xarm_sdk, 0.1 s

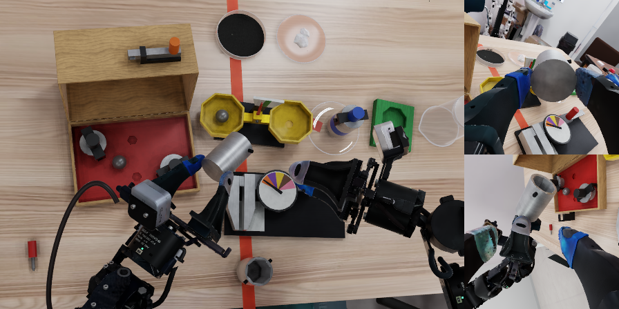R 262 -18 209, 39 84 -38, -5 -40 -92, 55. L 277 83 180, 79 -61 5, -56 -68 47, 40. Camera 152 207 873, 20 -20 -96, -4 -98 20
right.set_servo_cartesian([262.4, -17.9, 209.4, -112.7, -6.5, -22.0])
right.set_gripper_position(513)
left.set_servo_cartesian([276.8, 83.0, 179.8, 83.9, -61.5, 57.5])
left.set_gripper_position(371)

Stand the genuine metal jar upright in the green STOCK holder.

right.set_servo_cartesian([259.4, -2.3, 222.8, -109.4, -1.3, -22.2])
right.set_gripper_position(512)
left.set_servo_cartesian([270.2, 73.6, 186.2, 72.3, -59.3, 67.4])
left.set_gripper_position(0)
